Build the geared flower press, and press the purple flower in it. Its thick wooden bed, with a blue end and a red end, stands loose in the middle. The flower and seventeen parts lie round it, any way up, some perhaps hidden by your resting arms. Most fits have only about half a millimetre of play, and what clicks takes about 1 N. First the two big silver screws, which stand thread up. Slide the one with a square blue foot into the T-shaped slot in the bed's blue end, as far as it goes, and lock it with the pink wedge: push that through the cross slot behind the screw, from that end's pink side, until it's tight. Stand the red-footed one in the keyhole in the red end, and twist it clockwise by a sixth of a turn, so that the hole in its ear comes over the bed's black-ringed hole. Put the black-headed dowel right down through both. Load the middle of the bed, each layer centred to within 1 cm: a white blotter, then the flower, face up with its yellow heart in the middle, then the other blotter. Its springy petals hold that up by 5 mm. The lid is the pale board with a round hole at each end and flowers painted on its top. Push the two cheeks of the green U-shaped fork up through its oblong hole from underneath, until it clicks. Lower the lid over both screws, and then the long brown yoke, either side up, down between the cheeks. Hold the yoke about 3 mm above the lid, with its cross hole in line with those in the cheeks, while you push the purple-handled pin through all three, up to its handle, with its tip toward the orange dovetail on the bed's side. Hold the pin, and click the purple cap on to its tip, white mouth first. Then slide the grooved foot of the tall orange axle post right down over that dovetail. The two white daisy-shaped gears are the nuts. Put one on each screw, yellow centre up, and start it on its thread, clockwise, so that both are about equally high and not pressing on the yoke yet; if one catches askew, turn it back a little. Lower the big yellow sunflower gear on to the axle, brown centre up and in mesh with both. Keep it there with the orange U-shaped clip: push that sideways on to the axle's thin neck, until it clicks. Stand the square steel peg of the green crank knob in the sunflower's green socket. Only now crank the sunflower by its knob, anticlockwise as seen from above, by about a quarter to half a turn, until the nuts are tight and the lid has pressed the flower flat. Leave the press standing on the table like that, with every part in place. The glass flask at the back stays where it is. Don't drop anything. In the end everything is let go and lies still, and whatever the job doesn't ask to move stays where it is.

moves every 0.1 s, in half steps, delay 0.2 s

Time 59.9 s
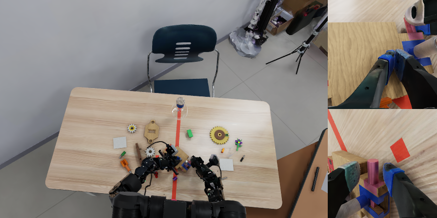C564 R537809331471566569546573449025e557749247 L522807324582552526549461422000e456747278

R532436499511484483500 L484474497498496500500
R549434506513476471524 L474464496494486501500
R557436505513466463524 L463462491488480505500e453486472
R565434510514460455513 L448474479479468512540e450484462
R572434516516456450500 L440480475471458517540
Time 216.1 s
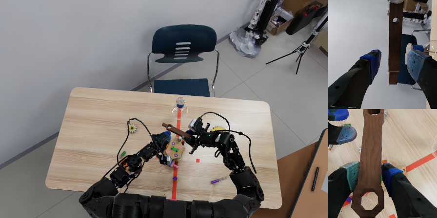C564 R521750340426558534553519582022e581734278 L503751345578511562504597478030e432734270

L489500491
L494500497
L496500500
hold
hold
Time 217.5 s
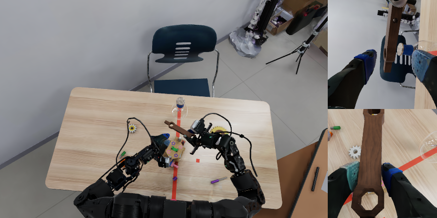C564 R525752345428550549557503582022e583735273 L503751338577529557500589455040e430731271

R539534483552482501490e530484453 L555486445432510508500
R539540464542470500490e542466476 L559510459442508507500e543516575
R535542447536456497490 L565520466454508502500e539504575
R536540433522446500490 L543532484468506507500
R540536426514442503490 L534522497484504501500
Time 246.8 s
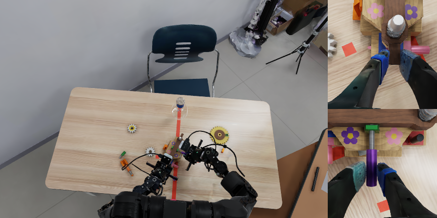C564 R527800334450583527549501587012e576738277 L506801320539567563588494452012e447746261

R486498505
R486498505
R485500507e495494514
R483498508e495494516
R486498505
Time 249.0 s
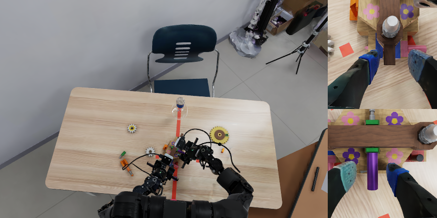C564 R522800336449582527550502587036e574738280 L507801319541567562587493451034e447746261

R504502500 L496500502
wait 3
R508484497 L488484495
R514466495498504500500 L479466490500498502500
R510456501498516502500 L459458492
R505454510500526502500 L447460497
R493462517498540502500 L419470511498500504515
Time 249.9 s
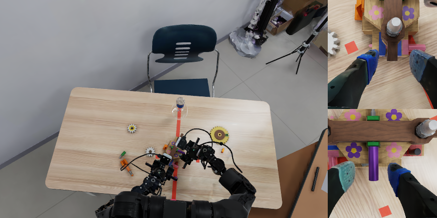C564 R524795336452583529554502584036e575737279 L503795318540567563588492452035e443743260

R488468523496552502500 L402476523496498504515
R482472528496560504500 L383478534499494506508
R483476530498564504500 L381478539499494506500
R487480533498566502500 L381476541499494506500
R487478535498564502500 L381474545499494506500
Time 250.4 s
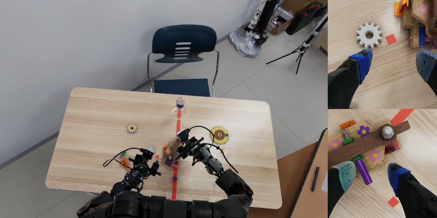C564 R523787343472584547588503548036e570740280 L481788324538569562589491455049e430732260

R489492533498554502500e431514514 L394466552497492506500
R493502533498544502500e433512510 L403458561495488508500
R496514518496530502500 L433458554499490506500
R497520508496516500500 L454462546502494504500
R501510506500508500500 L482482524
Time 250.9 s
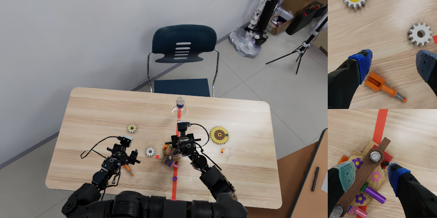C564 R519785351492584554600505506036e557743282 L458781336530573562593493463049e423722263

R502504504 L491492511
L500496502
L500498500
R498498502
R498498502
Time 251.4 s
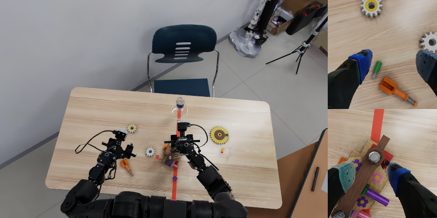C564 R520787351495584554600505502036e554743283 L455778338530573562593494463049e423721265

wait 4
R498516502
R498530502498500498500
R500534498
R500520496
R500516500
R498518502
R500518502
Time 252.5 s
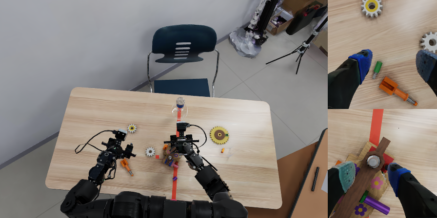C564 R520791353496584554600504502036e553743283 L455778338530573562593494463049e423721265

R500512502
R498512502
R498516502
R498516500
R500510500498498500464
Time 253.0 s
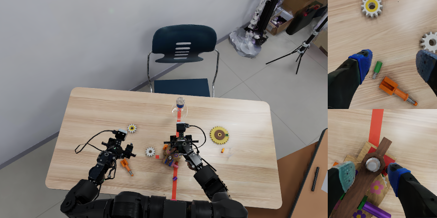C564 R520796353496584553600504502036e551743283 L455778338530573562593494463049e423721265

R500504500500498502464
R500500500500500502479
R498500500500500500485
R500500502500500500485
R500500500500500500485
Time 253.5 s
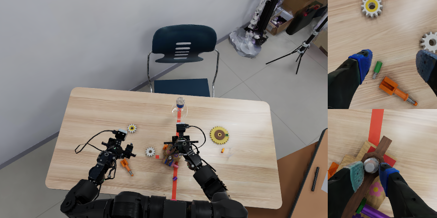C564 R520797353495585553600504503016e551743283 L455778338530573562593494463049e423721265

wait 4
R496500502500490500490
R494502503500480500490
R484500505500464500490
R481500508500452500490
R478500504500448500490
R476500502500448500490
R472500498500448500490
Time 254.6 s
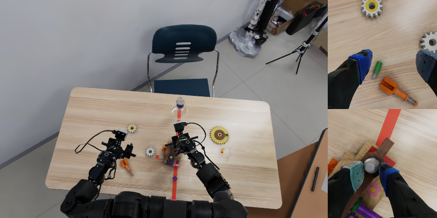C564 R518797354479585549594504533016e554741286 L455778338530573562593494463049e423721265

R472500496498448500490
R473500492498448500490
R473498492498448500490
R481500492500460498490
R488500495500472498490
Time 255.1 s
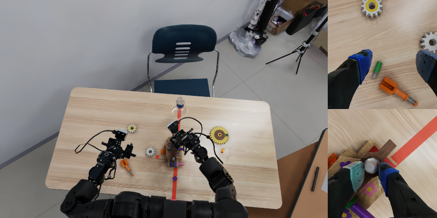C564 R512797353459584534569505572016e556738291 L455778338530573562593494463049e423721265

R492500495500484498490
R494498499500494500490
R498500498
R496500498
R496500498
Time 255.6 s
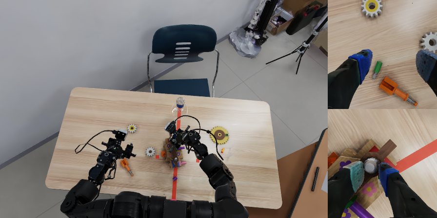C564 R511797353456585530561505579016e555736293 L455778338530573562593494463049e423721265

R496500498
R496498498
R496500498
hold
R498500498500498500525
R498500498500500500525
R502500500500502500519
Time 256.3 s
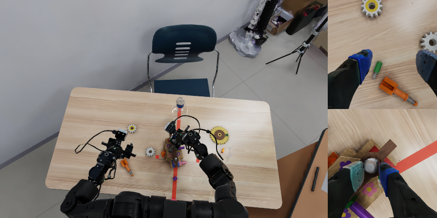C564 R510797352455585529560504580020e555736293 L455778338530573562593494463049e423721265

R506502501
R506500501
R504500502
hold
L521510486496504502493
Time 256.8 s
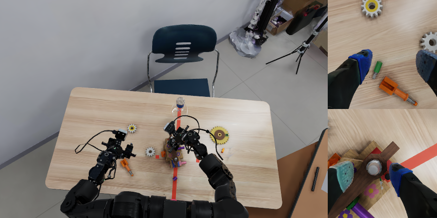C564 R510797352455584529560504580039e555736293 L455778338530573562593494463049e423721265

L544518474492510505493
R510482497 L582528451487520507495
R518462494498504500500 L607536436485526509500
R519434492500506502500 L622538429483528510500
R519418488501508506500 L622536431483528510500
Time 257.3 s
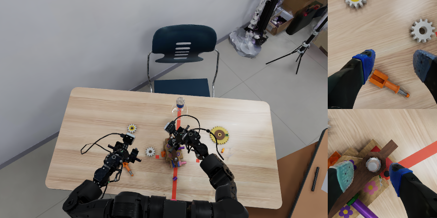C564 R512793352456585529561504579039e558736292 L466784329530580552588497453043e426725266

R525402488501512512511 L625534433485530507500
R535394487499518514511 L623534433483528508500
R555398483499526514506 L625534433483528508500
R565404480501532516500 L627532435485528507500
R584424474501534512500 L611538442484526505500
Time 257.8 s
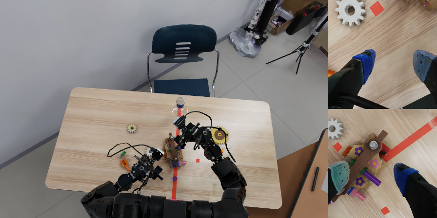C564 R520769349453581535572513568050e570735286 L492793310529591529575498433042e437738270

R592438472503534510500 L600542451486522503500
R604462469505536506500 L568538472492514503500
R607480464504536502500e569474422 L545528484496508500500
R609506462506534497500e565468412 L520514496
R611520462507532493500 L510504499
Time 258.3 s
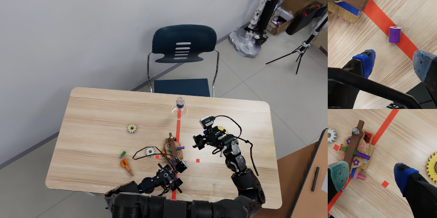C564 R544756342460577550589519542050e584732272 L511803300528595515564494423042e452747274

R603546457505528492500 L506498501
R599558457505524490500
R585578458503518488500
R575588463505516488500
R552582469501512492500
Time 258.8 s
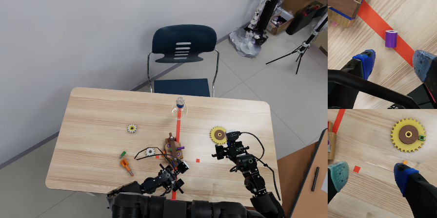C564 R569766334479573565597509521050e593726252 L511803300528595515564494423042e454747275

R532564475497508494500e484516477
R513532489
R504512496
hold
hold
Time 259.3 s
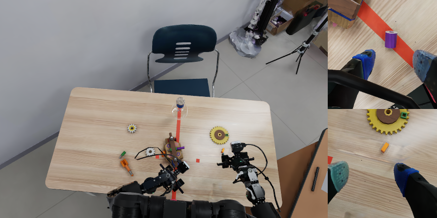C564 R576779329487574566599505515050e592727245 L511803300528595515564494423042e454747275

hold
L502506500
L502512500500502500500
L502514500
L500516500500502500500
L502516500500504500500
L500516500
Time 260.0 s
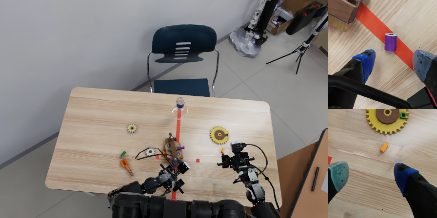C564 R577779329487574566599505515050e592727245 L512806300528595515562494422042e454747275

L502514502
L502514502500502500500
L502510500
L500510500
L500512502
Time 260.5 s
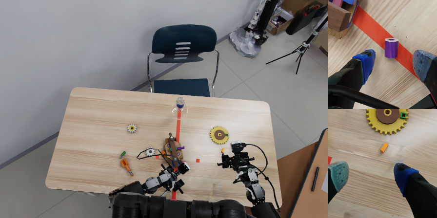C564 R577779329487574566599505515050e592727245 L512809301528595515561494421042e455748275

L500514502500502500500
L500510502
L500508500
L500508500
L500506500500500500460
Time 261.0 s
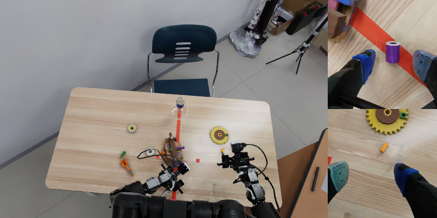C564 R577779329487574566599505515050e592727245 L512812301529595515560494420042e456748275

L500502500500500502460
L500500498500500500472
L502500500500500500485
L498500500498500500485
L498500500498500500485
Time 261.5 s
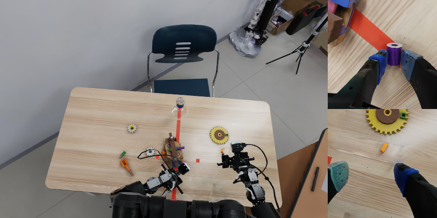C564 R577779329487574566599505515050e592727245 L512812301529595515559495420015e457748275

hold
hold
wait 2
R486500505508486497486 L486482505
R473502510515474493486 L475462510500504500490
R451512510523456486492 L451456532502510500490
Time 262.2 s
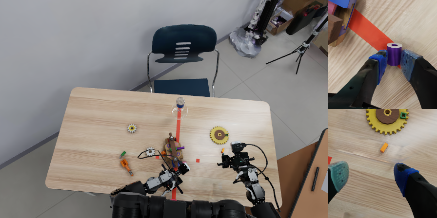C564 R576778330485572568598503518044e592727245 L512811301528595513559493419015e455747276

R431520510527440484500 L432462548502514502490
R422522509529434483500 L412468574504518504490
R427518514533436483500 L411468586504524502490
R427520512531436483500 L433464602506528501490
R427520514530436481500 L457462608506530501490
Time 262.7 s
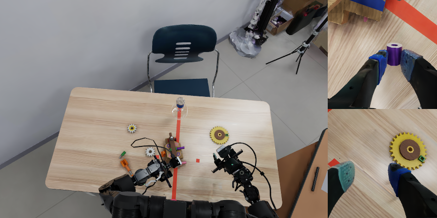C564 R561782333458557571575478562036e591730249 L497803312532595506543492410015e447741282

R429518518532436481500 L501470598506528499490
R429518518532436481500 L528480586506524501490
R431518516532436481500 L543490554504516498490
R429516518535436483500 L541498533504508498490e530484542
R437522520529446485500 L523502512e511482529
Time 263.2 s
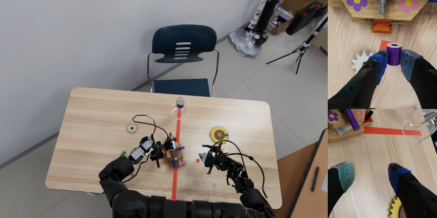C564 R542787337429549551522447582036e586734262 L494798333531595502522495403015e448735293

R443530519523456486500 L507500505
R461528515515472491500 L501496506
R475522510508486495500
R492514505504494496500
R500506502
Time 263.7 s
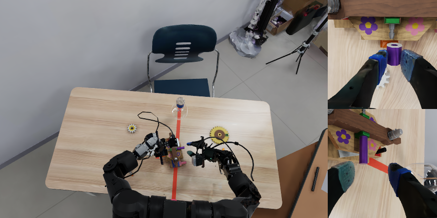C564 R529793341419548534490432572036e579737276 L496798334531595502519495402015e451733298

hold
hold
hold
hold
R490510505
R485518507
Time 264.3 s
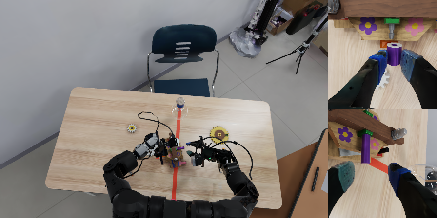C564 R529794341419549533488432572036e577737277 L496798334531595502519495402015e451733298

R483520508
R489516507498502498500
R492512505
R494510505
R496514504
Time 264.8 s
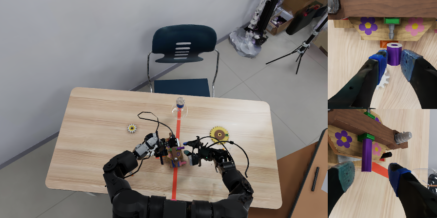C564 R525798343419549533488432572036e573738280 L496798334531595502519495402015e451733298

R496514504
R494514503
R496510502
R498504502500500500464
R500500502500500500464
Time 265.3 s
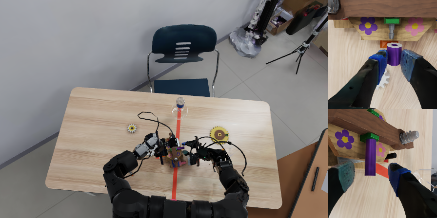C564 R524801344420549533488432573036e570739282 L496798334531595502519495402015e451733298

R500500500500500500479
R500500500500500500490
R500500500500500500490
R500500500500500500490
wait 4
R496500496 L502500504
R492500495498502498490 L505500510
R493498495 L505500508
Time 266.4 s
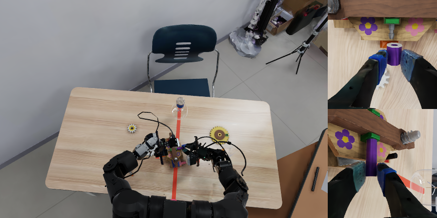C564 R524801344420549533488432572011e569739282 L496798334531595502520495402015e451733298

R496498496 L504500502
hold
hold
hold
L504500500
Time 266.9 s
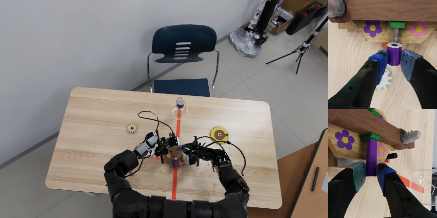C564 R524801344421551534487432573011e570739281 L497798336531595502520496402015e452733299

L508502501
L510500501
L510500501
L508498501
L506498501
L504498502
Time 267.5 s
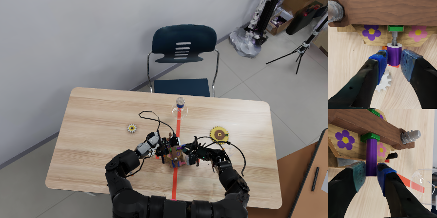C564 R524801344421551534488433573011e570739281 L498798335531595502520495402015e453734299

L504498502
L506496501
L504496502
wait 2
R496498500 L508498501
R494498499 L512498501
R494498499 L516498501
R494498499 L518496500
R496498500 L516496501
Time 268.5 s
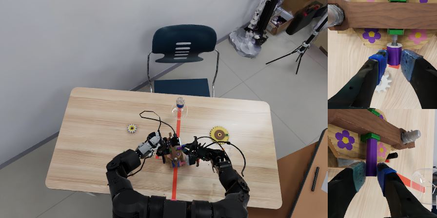C564 R524801343421551534488433573011e570739281 L499799336530595502520496402015e454734299

L516496501
R496498500 L520496498
R496498500 L520494500
L522494500e509492511
L522494500
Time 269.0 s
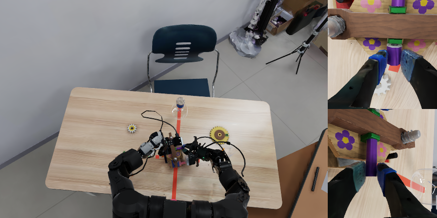C564 R524801343421551534488433573011e570739281 L501798336529596502520496402015e456734300

R496498500 L522492500
R496498500 L520494498499500494490
R496498500 L520494498499500494490
R496498498 L520494498499500492490
R496498498 L520494498499500492490
